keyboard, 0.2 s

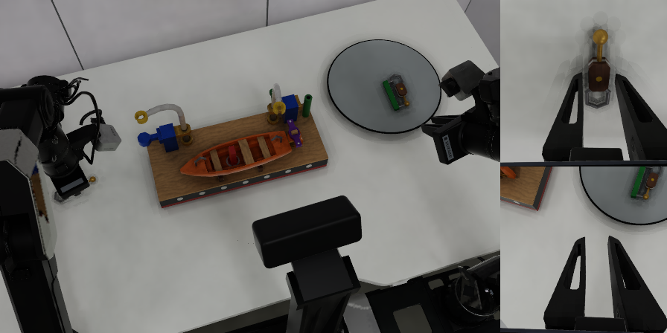R 283 715 433, -37 71 60, 85 0 52, 20. L -315 879 408, -1 100 0, 53 0 -85, 30. Camera 902, 0 89 45, 100 0 0

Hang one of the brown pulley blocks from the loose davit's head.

L> a1 f4 x1
